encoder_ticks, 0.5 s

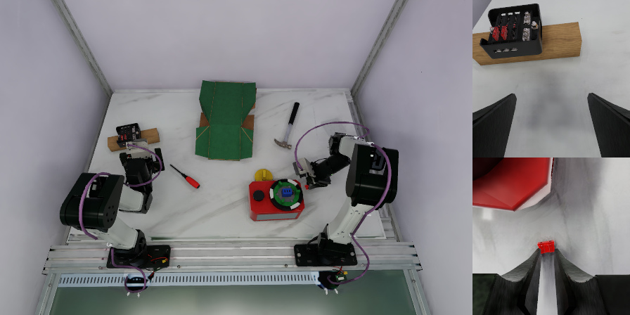R joints -11 103 57 -58 -32 -113, 255 -292 20, -11 56 -82, 99 15 -3, 17. L joints -5 90 12 65 -18 1, 352 330 77, 95 23 -22, 21 -97 -9, 84. Camera -184 -6 960, 51 -1 -86, -1 -100 0
1921,3217,2695,1388,1686,759,17,1993,3071,2181,2787,1849,2060,84

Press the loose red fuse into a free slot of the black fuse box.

1930,3169,2881,1166,1681,772,10,1993,3071,2181,2787,1849,2060,84
